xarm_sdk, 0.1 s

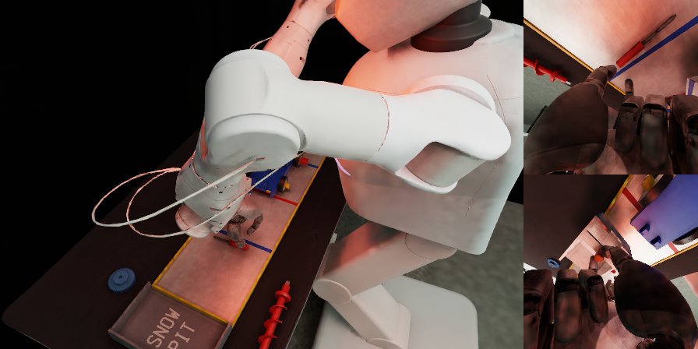R 428 66 119, 35 11 -93, -23 -95 -20, 14, tips -49 -81 194, -46 -104 195, -28 -77 96, -8 -81 90, 9 -89 81. L 326 200 56, 8 -1 -100, -5 -100 0, 25, tips -52 76 194, -50 109 194, -29 79 95, -10 81 92, 9 87 82. Camera 94 682 765, 27 -68 -68, -93 -36 0
right.set_servo_cartesian([428.4, 66.0, 119.1, -167.8, -18.2, -17.3])
right.set_gripper_position(127)
right.move_thumb(-48.8, -81.4, 193.9)
right.move_index(-46.4, -103.6, 194.6)
right.move_middle(-28.0, -76.6, 96.3)
right.move_ring(-8.0, -81.2, 89.5)
right.move_little(9.5, -88.5, 80.6)
left.set_servo_cartesian([326.3, 199.6, 56.0, 179.8, -4.6, -2.7])
left.set_gripper_position(217)
left.move_thumb(-52.1, 75.8, 194.4)
left.move_index(-50.3, 109.1, 194.3)
left.move_middle(-28.7, 78.6, 95.2)
left.move_ring(-9.9, 81.1, 91.5)
left.move_little(8.7, 87.4, 81.7)

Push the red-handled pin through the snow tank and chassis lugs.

right.set_servo_cartesian([428.3, 65.9, 119.1, -167.8, -18.1, -17.3])
right.set_gripper_position(0)
right.move_index(-46.3, -103.4, 194.5)
right.move_middle(-28.1, -76.6, 96.3)
left.set_servo_cartesian([325.0, 201.3, 52.9, 180.2, -4.6, -3.3])
left.set_gripper_position(242)
left.move_thumb(-51.9, 76.0, 194.4)
left.move_index(-50.1, 108.7, 194.2)
left.move_ring(-9.8, 81.0, 91.6)
left.move_little(8.6, 87.5, 81.6)
